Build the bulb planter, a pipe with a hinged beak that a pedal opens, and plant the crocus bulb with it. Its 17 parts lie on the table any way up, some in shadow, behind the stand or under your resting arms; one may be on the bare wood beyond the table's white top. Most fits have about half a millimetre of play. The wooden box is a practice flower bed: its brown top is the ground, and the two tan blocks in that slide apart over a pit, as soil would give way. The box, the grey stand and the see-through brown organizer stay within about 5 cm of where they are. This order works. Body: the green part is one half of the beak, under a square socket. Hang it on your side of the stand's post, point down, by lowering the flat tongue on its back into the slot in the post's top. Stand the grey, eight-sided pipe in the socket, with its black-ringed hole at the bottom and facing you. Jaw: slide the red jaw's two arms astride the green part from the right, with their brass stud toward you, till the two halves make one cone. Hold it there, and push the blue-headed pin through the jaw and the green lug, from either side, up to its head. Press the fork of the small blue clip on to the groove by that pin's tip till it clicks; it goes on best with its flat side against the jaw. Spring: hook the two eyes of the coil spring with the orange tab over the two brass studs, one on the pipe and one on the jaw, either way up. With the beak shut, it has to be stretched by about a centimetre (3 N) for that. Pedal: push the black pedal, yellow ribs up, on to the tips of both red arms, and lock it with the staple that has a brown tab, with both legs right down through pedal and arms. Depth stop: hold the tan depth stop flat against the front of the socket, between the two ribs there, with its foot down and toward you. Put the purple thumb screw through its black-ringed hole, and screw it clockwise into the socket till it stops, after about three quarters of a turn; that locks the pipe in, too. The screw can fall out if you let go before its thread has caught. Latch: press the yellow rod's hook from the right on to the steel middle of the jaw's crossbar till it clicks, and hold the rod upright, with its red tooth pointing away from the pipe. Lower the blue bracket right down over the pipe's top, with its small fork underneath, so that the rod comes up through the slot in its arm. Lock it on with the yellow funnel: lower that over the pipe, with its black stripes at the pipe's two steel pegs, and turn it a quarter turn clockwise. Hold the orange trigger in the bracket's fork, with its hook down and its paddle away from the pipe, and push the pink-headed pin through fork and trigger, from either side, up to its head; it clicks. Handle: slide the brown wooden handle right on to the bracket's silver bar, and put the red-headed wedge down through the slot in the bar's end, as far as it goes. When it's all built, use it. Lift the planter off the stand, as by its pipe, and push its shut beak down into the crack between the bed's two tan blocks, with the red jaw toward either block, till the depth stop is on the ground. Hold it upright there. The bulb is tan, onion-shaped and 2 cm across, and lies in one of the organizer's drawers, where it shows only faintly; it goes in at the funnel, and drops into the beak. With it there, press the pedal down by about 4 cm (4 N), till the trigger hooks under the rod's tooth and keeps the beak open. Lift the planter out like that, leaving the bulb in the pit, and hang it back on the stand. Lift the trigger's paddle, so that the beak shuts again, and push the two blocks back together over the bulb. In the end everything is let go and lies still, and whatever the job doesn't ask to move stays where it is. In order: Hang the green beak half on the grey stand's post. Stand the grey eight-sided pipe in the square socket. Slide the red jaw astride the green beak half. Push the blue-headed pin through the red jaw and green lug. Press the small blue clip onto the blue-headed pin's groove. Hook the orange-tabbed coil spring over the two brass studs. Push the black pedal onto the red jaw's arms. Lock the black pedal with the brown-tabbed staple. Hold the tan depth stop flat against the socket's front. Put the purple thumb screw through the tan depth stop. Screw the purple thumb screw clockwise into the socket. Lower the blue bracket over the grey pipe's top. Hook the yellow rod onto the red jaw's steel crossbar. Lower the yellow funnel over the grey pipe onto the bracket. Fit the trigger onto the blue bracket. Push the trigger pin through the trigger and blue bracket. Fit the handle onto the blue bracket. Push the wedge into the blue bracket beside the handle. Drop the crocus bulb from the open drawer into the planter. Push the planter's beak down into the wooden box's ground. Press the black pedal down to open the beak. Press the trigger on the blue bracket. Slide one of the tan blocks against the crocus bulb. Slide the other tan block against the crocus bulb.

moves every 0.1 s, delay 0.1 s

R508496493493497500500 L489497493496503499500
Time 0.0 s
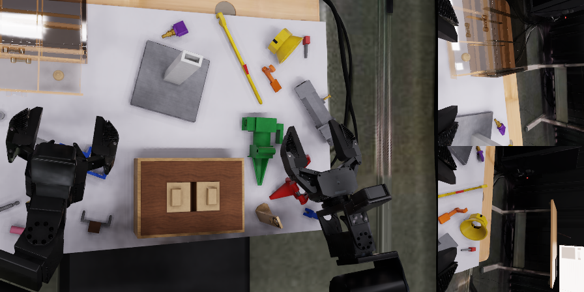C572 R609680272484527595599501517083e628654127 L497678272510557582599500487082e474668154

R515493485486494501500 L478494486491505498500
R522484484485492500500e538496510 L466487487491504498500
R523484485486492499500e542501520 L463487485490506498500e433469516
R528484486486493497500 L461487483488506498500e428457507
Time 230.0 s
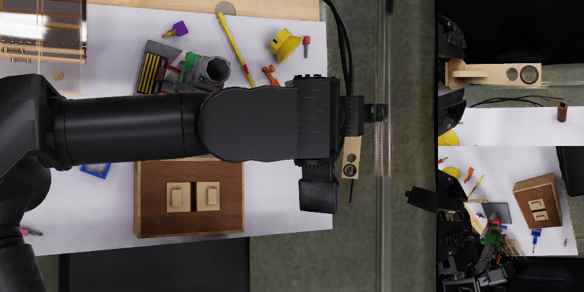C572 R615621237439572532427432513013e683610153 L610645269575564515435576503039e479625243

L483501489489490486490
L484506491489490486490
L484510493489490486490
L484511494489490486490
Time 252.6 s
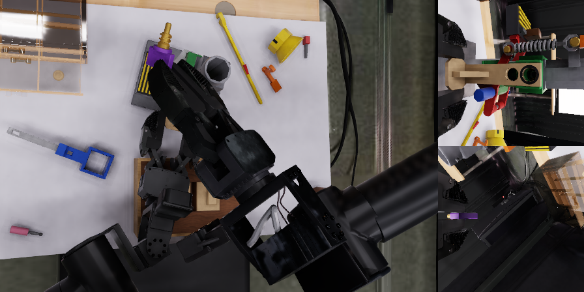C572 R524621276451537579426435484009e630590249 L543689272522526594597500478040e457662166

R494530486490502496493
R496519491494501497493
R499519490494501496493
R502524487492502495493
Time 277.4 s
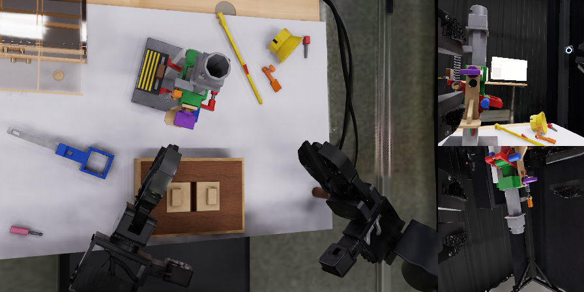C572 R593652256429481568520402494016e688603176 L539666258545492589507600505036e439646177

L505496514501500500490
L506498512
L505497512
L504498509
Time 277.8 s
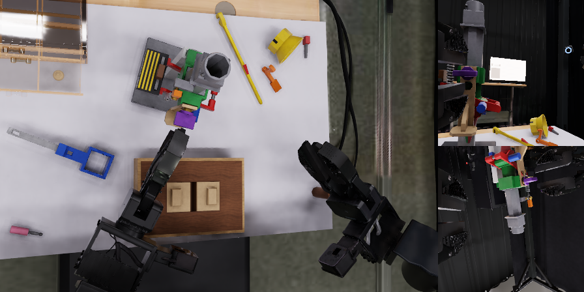C572 R593652256429481568520402494016e688603176 L541665262545492589506600506026e440647180

L503498507
L503498507
L503498508
L503498509
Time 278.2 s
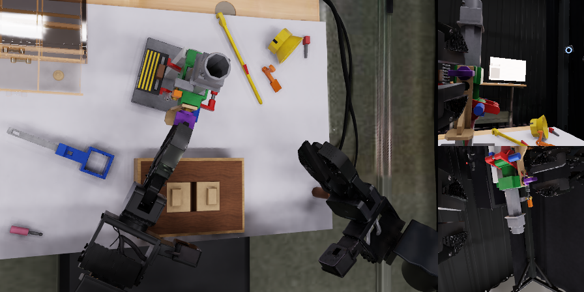C572 R593652256429481568520402494016e688603176 L542665265545492589506600506026e441649181

L502498506
L501498503
hold
L500499502
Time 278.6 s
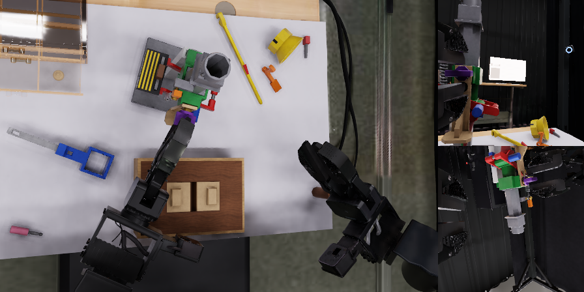C572 R593652256429481568520402494016e688603176 L543665266545492589506600506026e442649182

L500499502
hold
L500498501
L500498501
hold
L500499501501500500474
L500499501501500500474
L500499500500500500481
L500499500500500500492
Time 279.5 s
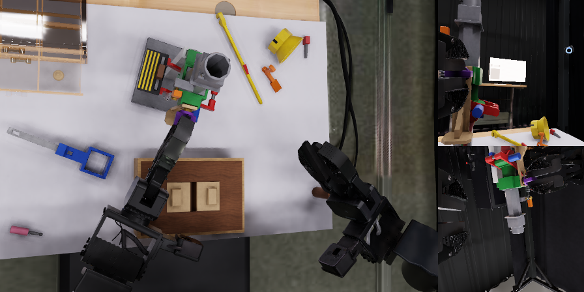C572 R593652256429481568520402494016e688603176 L543665266545492589506600506009e442649183

L500499500500500500492
L500499500500500500492
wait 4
L500499501499500507492
L500498501497500515492
L499499500499500518492
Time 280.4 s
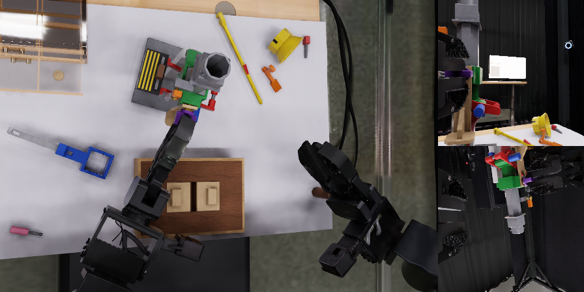C572 R593652256429481568520402494016e688603176 L543664267545499589496600503009e442649183

L499499500503500518492
L500500500505500519492
L500500501505500519492
L500500501505500518492
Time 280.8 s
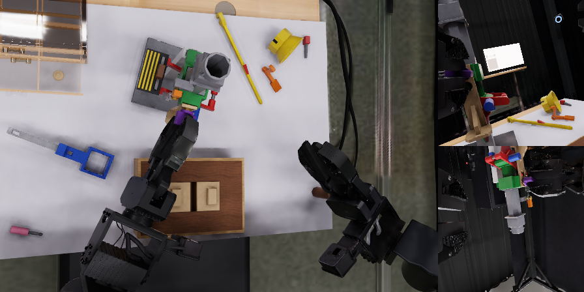C572 R593652256429481568520402494016e688603176 L543664267544507590469595507009e441648186

L500500501506500518492
L500500501506500519492
L500500501505500519492
L500500501505500519492
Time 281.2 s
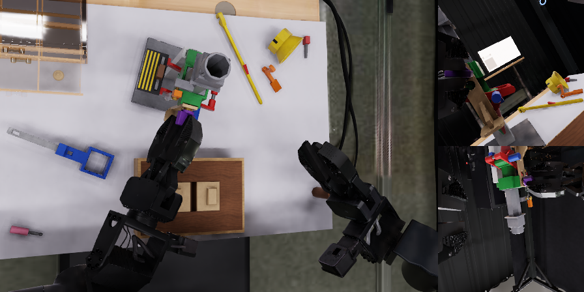C572 R593652256429481568520402494016e688603176 L543665267541513590445583513009e441647187

L500500501506500518492
L500500501506500518492
L500500501505500519492
L500500501505500519492
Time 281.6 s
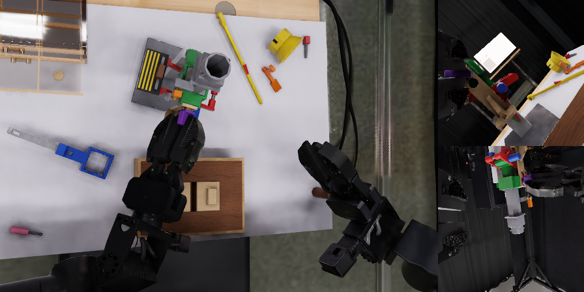C572 R593652256429481568520402494016e688603176 L543665267536517592426564518009e440646189

L500500501505500519492
L500500501505500519492
L500499501505500518492
L500499501505500518492
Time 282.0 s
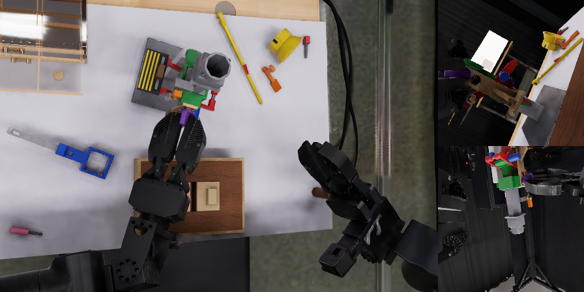C572 R593652256429481568520402494016e688603176 L542665267531520593411541521009e440645192

L500500501505500519492
L500500501505500519492
L500499501505500518492
L500499501505500518492
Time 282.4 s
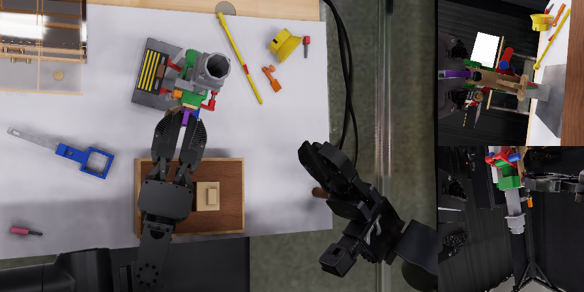C572 R593652256429481568520402494016e688603176 L542665267525521594404514523009e441644196

L500500500505500518492
L500500500505499518492
L500500500505499519492
L500499500505500519492
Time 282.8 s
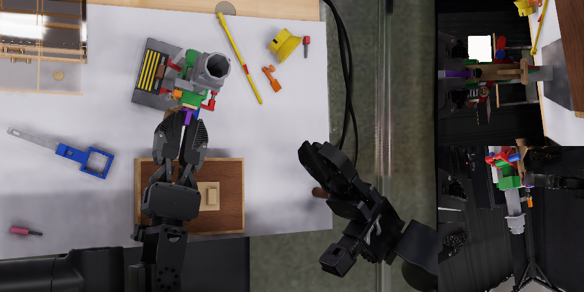C572 R593652256429481568520402494016e688603176 L542665267519520596403486522009e445646201

L500500500504500518492
L500500500504500518492
L501500500505500519492
L500500501505500519492
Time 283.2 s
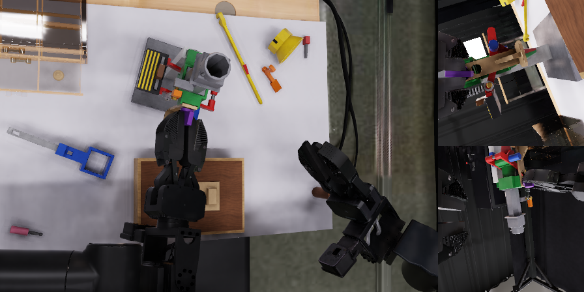C572 R593652256429481568520402494016e688603176 L542665268513519597411460520009e450648206

L501500501505500518492
L501500501505500518492
L501500501505499518492e521518499
L500500501504499519492e522521494
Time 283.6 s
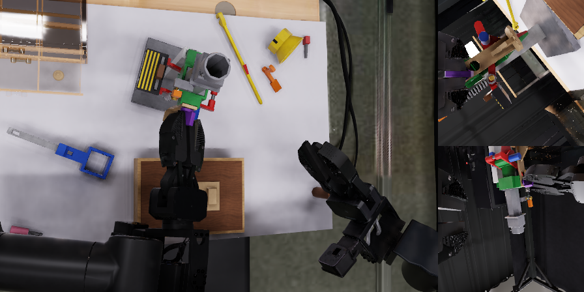C572 R593652256429481568520402494016e688603176 L542665268509515599425436516009e456651211

L500500500504499518492
L500500500502500510492
Le504505496
Le501504495
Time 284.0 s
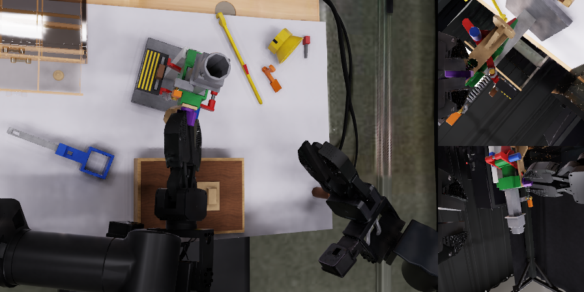C572 R593652256429481568520402494016e688603176 L541665268506513599436424513009e462656210

hold
hold
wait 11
L500500500500500500514
L500500500500500500507
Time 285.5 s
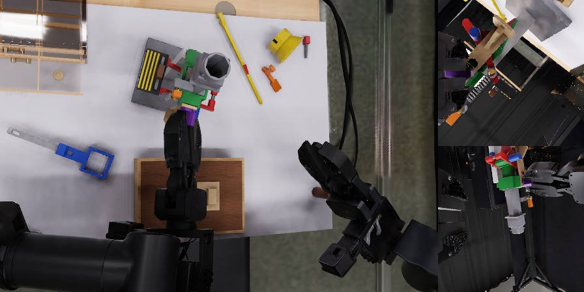C572 R593652256429481568520402494016e688603176 L541665268506513599436424514009e462657209

L500500500500500500506
hold
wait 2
L500499494
L499498488
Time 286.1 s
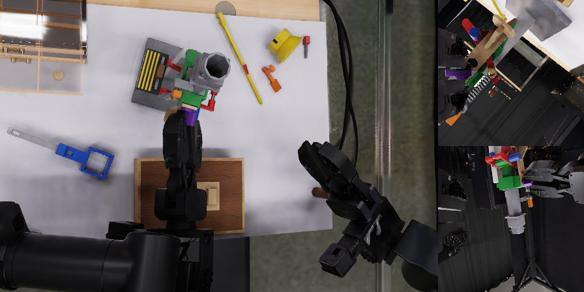C572 R593652256429481568520402494016e688603176 L541664267505512599436424513015e462657208

L500499489
Re500500500 L501501495e501506491
Re500500500 Le500501498
Re500500500 Le499498503
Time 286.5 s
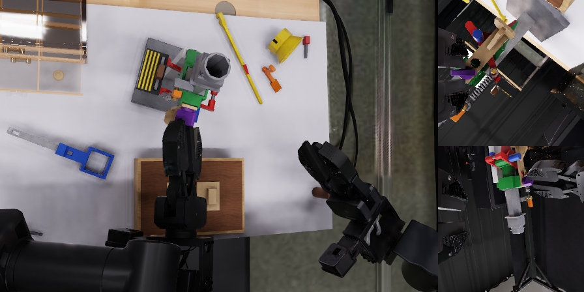C572 R593652256429481568520402494016e688603176 L541664264506513599436424513015e463658206

hold
hold
hold
hold
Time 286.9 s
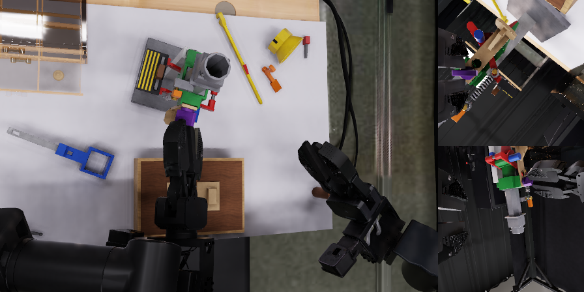C572 R593652256429481568520402494016e688603176 L542664264506513599436424514015e461658206

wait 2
L495506499496499499500e495497499
L486520496487498496500e485493495
L478528493482496493500e478489493
L481524493484496495500e481490493
L491510497493498498500e492496497
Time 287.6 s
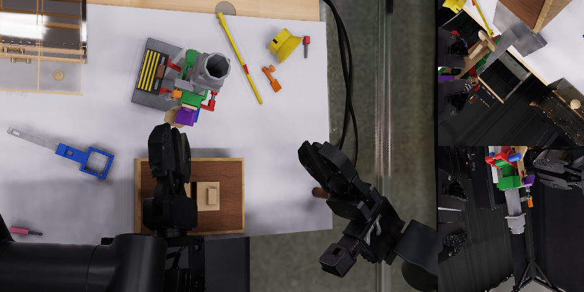C572 R593652256429481568520402494016e688603176 L535673262503532595430433525016e457655205

hold
hold
hold
hold
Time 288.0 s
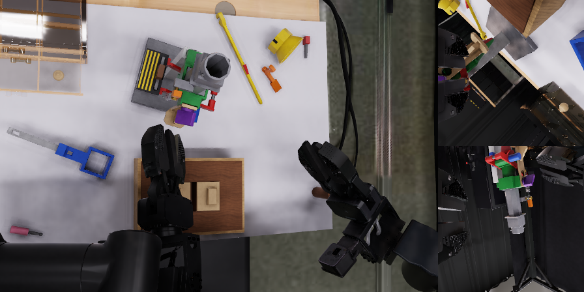C572 R593652256429481568520402494016e688603176 L535674262503533594430433526016e455654205

L501502499498500499500e499499501
L504509500492501496500e497495504
L506516502485502493500e494490509
L507518503481502491500e491485512
L509515502479501489500e491483514
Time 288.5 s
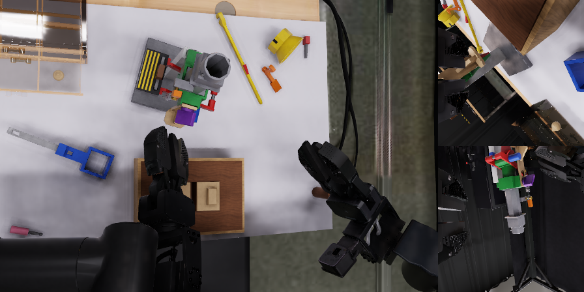C572 R593652256429481568520402494016e688603176 L538680261510551586425447540016e453651207

L510509500479500488500e491482514
L510502499481499488500e492482513
L508497499485499490500e493485510
L505496501491499493500e496490506
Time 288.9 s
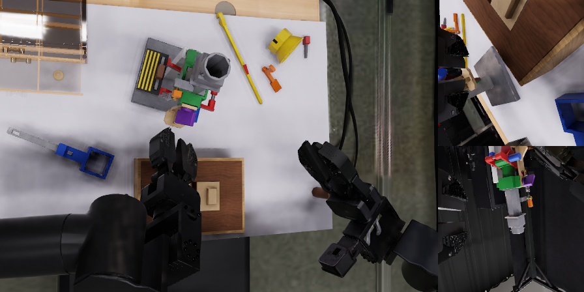C572 R593652256429481568520402494016e688603176 L542683259521570568419474552016e450645211

L501497503497499497500e499496503
L500499502
L500499502
hold
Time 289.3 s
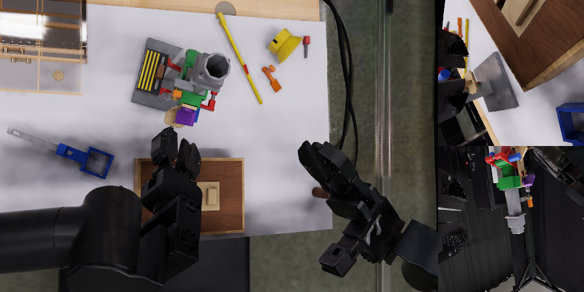C572 R593652256429481568520402494016e688603176 L543683259522571566418477552016e449643212

hold
L504498499494500495500
L508497497488501490500
L507494499486500488500
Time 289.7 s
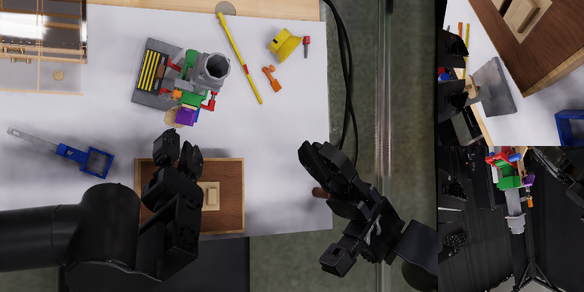C572 R593652256429481568520402494016e688603176 L545682258529575559417488555016e447642211

L505493499487499487500
L504492499488499486500
L502493498487498486500
L501492499487498486500
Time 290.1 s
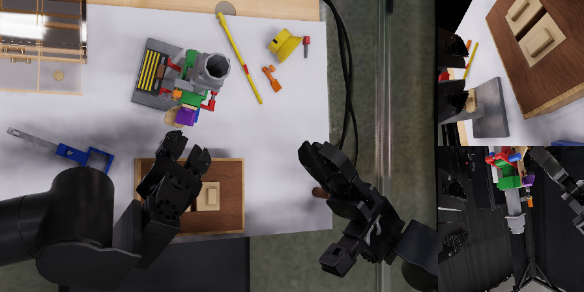C572 R593652256429481568520402494016e688603176 L548679256544578545418516554016e442637208

L501492499488497486500
L500492500489497486500
L500492498489497485500
L498492499490496485500
